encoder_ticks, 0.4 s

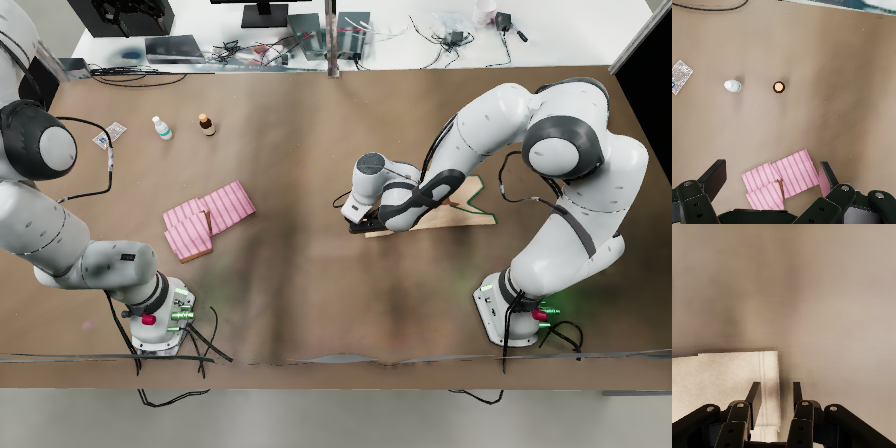R joints 24 21 34 -138 -26 153 -107, 240 -104 30, 0 0 -100, -8 100 0, 32. L joints 0 2 -6 -83 -1 89 -13, 574 470 500, 6 -3 -100, 11 -99 4, 88. Camera -267 -25 1099, 43 1 -90, -1 -100 -2
2316,2290,2434,477,1754,3786,832,32,2044,2073,1985,1100,2032,3061,1906,88

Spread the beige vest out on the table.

2344,2307,2411,498,1750,3790,855,32,2044,2073,1985,1100,2032,3061,1906,88
